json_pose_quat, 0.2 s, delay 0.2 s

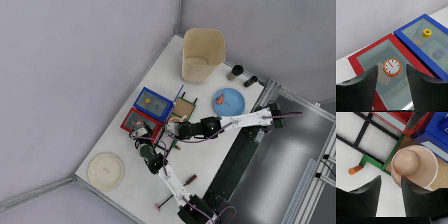R 381 23 126, 50 36 -79, 59 -81 1, 36. L 584 108 149, 83 -51 -22, -52 -85 0, 53. Camera 405 95 986, 10 -15 -98, -84 -54 0
{"right": {"position": [0.381, 0.023, 0.126], "rotation": [0.099, -0.898, -0.294, -0.312], "gripper": 0.036}, "left": {"position": [0.584, 0.108, 0.149], "rotation": [0.170, 0.751, -0.211, 0.602], "gripper": 0.053}}

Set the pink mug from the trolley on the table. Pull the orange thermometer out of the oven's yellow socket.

{"right": {"position": [0.393, 0.031, 0.114], "rotation": [0.105, -0.895, -0.291, -0.322]}, "left": {"position": [0.584, 0.111, 0.148], "rotation": [0.168, 0.754, -0.207, 0.601], "gripper": 0.052}}
